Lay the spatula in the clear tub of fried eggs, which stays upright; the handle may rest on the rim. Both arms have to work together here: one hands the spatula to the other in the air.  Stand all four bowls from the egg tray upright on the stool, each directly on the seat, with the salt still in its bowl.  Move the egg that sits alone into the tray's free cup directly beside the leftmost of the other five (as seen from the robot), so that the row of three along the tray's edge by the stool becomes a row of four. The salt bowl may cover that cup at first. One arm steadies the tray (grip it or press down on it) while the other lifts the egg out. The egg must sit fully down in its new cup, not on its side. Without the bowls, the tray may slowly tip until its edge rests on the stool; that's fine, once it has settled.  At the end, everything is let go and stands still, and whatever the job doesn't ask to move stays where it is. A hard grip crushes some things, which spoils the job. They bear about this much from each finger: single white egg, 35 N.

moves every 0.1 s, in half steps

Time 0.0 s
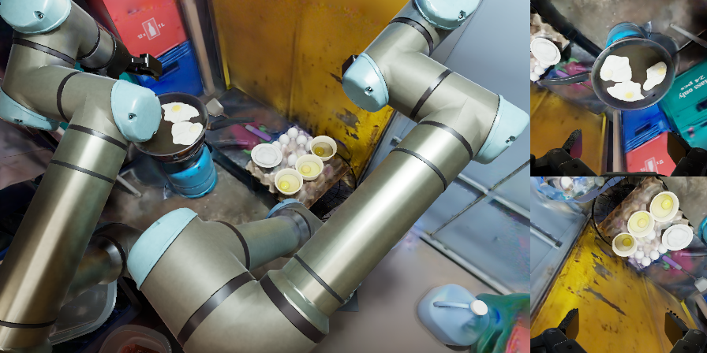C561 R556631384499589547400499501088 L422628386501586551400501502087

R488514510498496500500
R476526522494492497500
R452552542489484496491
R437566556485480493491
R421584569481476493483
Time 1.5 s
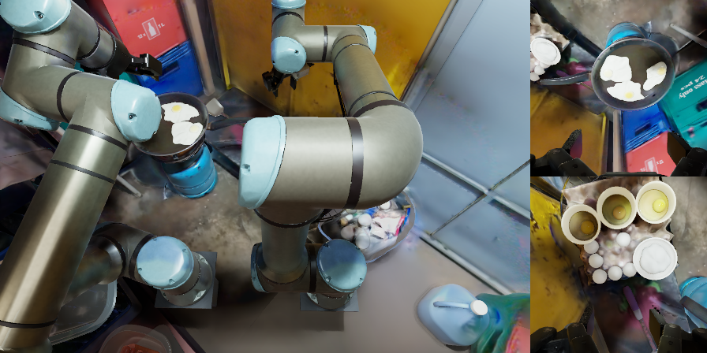C561 R507682426500600507414504448060 L422628386501586551400501502087

R411594576477472492500
R411594576477472492500
R411594576479472490500
R411594576479472492500
R411594578479470492500
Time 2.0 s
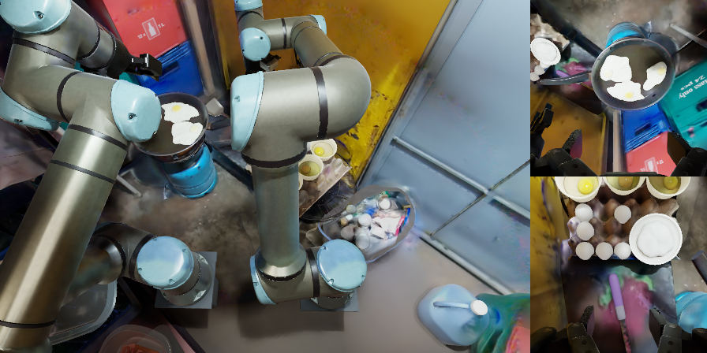C561 R488703444507599491428499431060 L422628386501586551400501502087

R416602570477470492500
R421608565477468490500
R439624548481476491500
R453634534487482494500
R480630511492492497500
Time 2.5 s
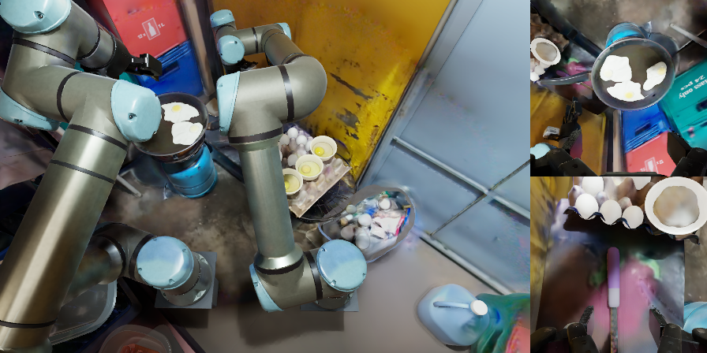C561 R473729455516596479442492419060 L422628386501586551400501502087

R494614499
R504580491
R506556489
R505524495
R503512496
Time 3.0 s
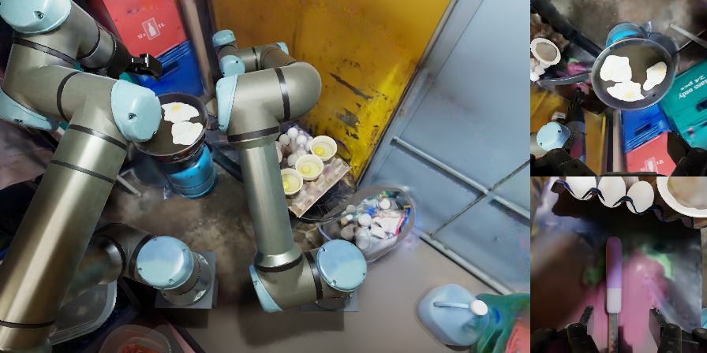C561 R474743454517596478443491419060 L422628386501586551400501502087

hold
hold
R504518499
R508534499
R513560496
R515576495
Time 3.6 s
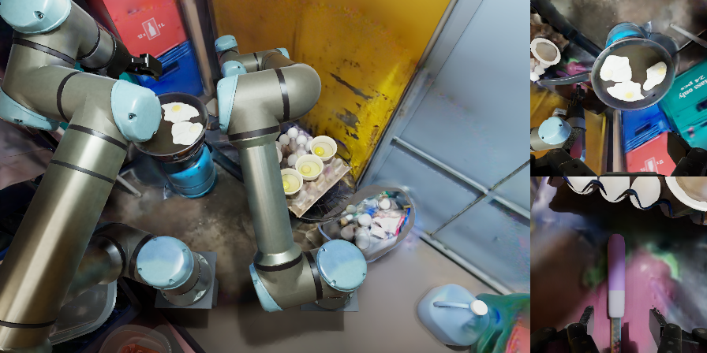C561 R475750454517596478443491418060 L422628386501586551400501502087

R516576491
R514566492
R510548492
R507540493
R505520495500500500460
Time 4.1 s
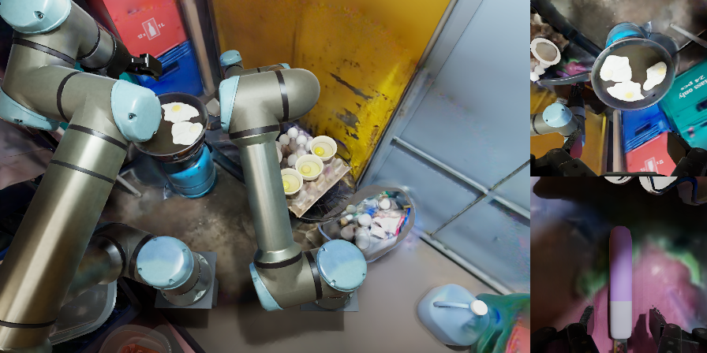C561 R477762452517596478443491418060 L422628386501586551400501502087

R503510496500500500460
R500500498500500500460
R500498500500500500460
R500498500500500500473
R500498502500500500475
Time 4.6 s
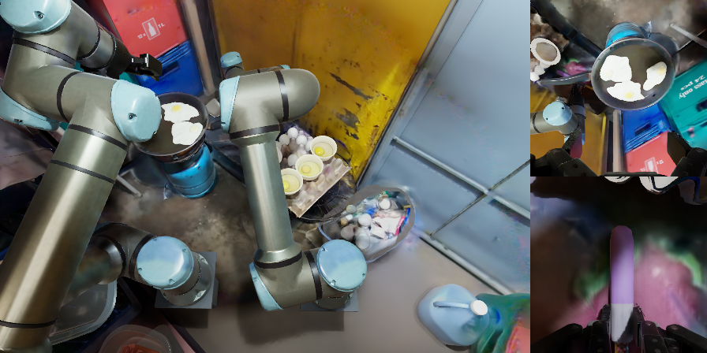C561 R478763452517596478443491419025 L422628386501586551400501502087

R500498502500500500475
R500498502500500500475
hold
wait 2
R498480500
R498460502
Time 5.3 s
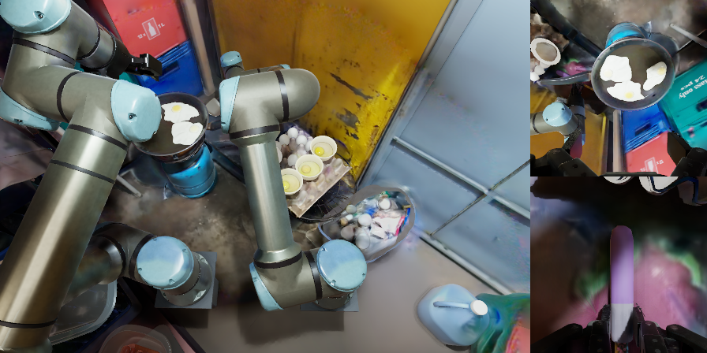C561 R478761452517596478443491419025 L422628386501586551400501502087

R484422507500506500490
R469400513502512500490
R446378521502522500490
R433372523500526500490
R435362523500528500490
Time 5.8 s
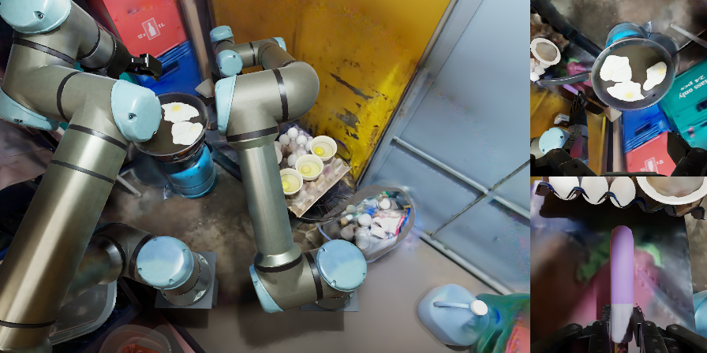C561 R468738455514596476432491427025 L422628386501586551400501502087

R445356515500524500490
R465352504502516500490 L502514486498494500500
R474348499500508500490 L507528473494488497500
R484348487500504500490 L514558446489476494486
R481348482500506500490 L519576430487468494486
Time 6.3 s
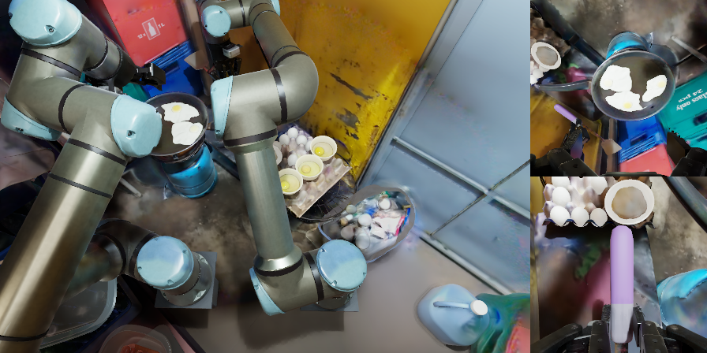C561 R461705455512596474425491434025 L423634380499588547400503492080

R466362451502510500490 L521606418483458493473
R451378432502512500490 L520618424481454491486
R432412401500518500490 L512622455487468494487
R424438389500524500490 L505612485494486497500
R415468375500526500490 L499582508
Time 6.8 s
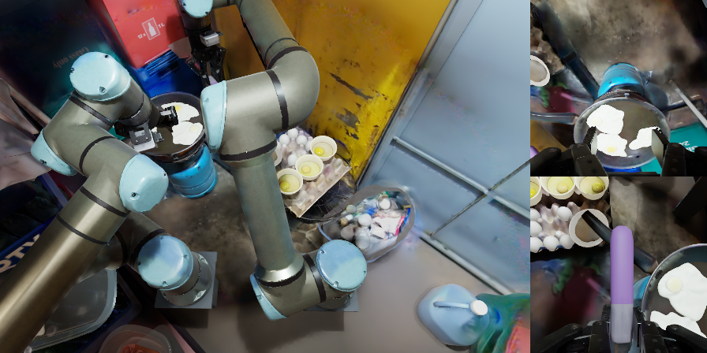C561 R449683437508596473417492445025 L426659369493593537405505469059

R415480375502524502490 L498556512
R413490375500522502490 L499524508
R413492375500522500490 L499512504
R412494377500522500490
R416494377500522500490
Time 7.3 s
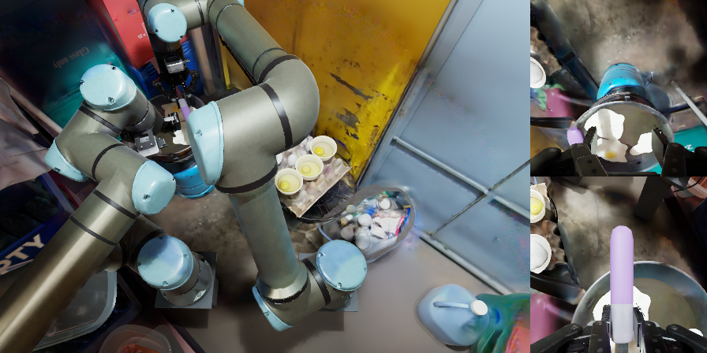C561 R429681409503596472409491460025 L426664370493593537405505469059

R429494396500520500490
R440494412500516500490
R463496445502510500490
R476498465
R492498488
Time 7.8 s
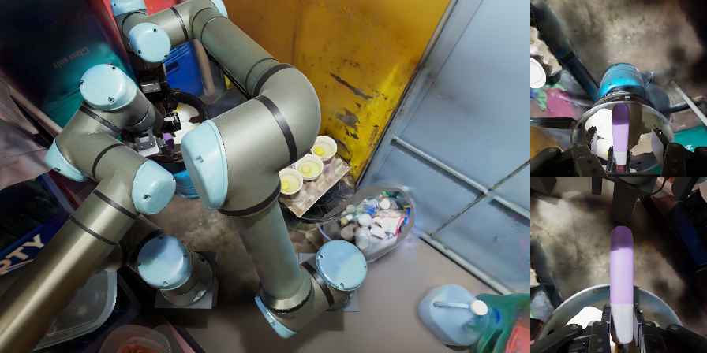C561 R419680394500596473405492469025 L426664370493593537405505469059

R495498493
hold
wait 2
L499514506
L498526510
L496552520
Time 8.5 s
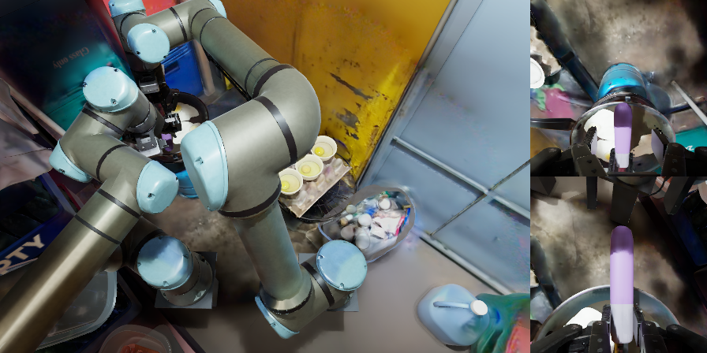C561 R419680394500596473405492469025 L426667371493593537405505469059

L496564524
L495568526
L496558522
L497542516
L496534513
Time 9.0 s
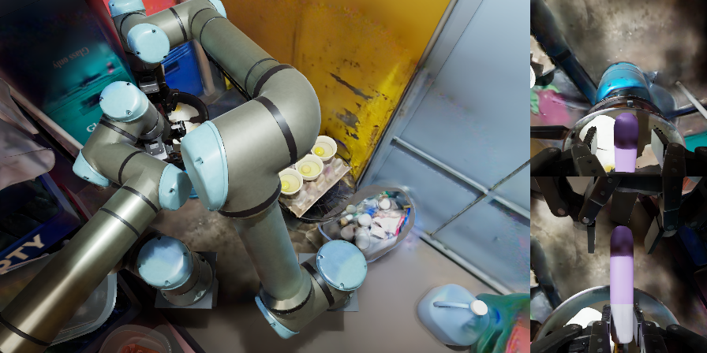C561 R419680394500596473405492469025 L425679376493593537405505469059

L499518506500500500460
L500510502500498500460
L500502498500500500460
L498500500500500500460
L500500500500500500473
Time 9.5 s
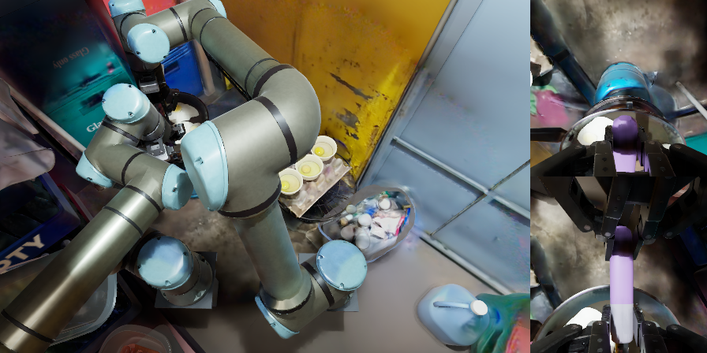C561 R419680394500596473405492469025 L424681377493593537405505469025

L502500500500500498475
L502500500500500500475
L500498500500500500475
L500500500
hold
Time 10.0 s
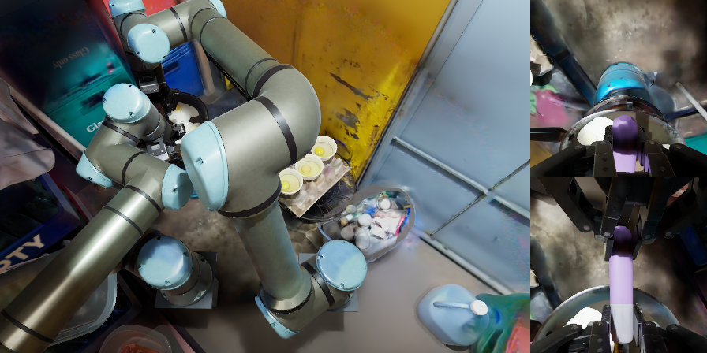C561 R419680394500596473405492469025 L425681376492593537405505468025

hold
hold
R500500500500500500525
R500500502500500500525
R500500502500500500525
R502500502500500500518
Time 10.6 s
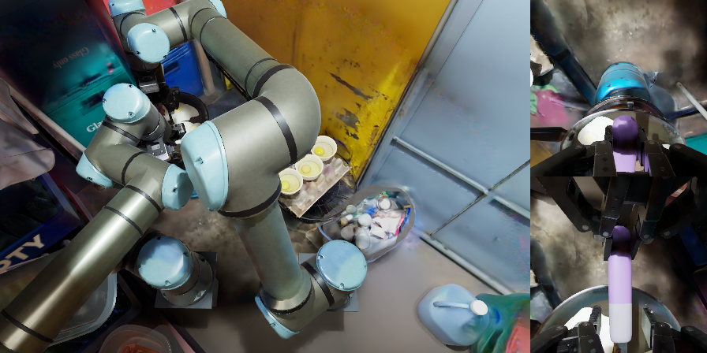C561 R419680394500596473405491469048 L425681377493593537405505468025

R503482507
R502462513
R521434528
R540424538
R587438550
